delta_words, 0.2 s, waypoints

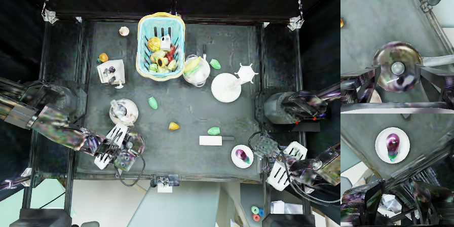R 362 572 -120, 4 99 -10, 64 5 77, 38. L -156 595 -64, 34 91 -21, -51 -1 -86, 50. Camera 717, 1 99 10, 100 -1 0

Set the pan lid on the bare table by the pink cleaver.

R right 0 tipaway 0 open 1 L down 1 tipaway 0 close 1
